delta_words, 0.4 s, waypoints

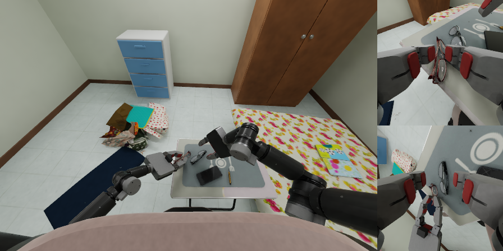R 107 733 420, -26 91 32, 49 41 -77, 79. L -35 801 406, 61 58 54, 64 4 -77, 25. Base. Camera 829, 0 76 65, 100 0 0

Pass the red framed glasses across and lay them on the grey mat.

R right 0 tipaway 0 close 1 L left 1 down 2 near 2 tipaway 0 open 12 B500500499
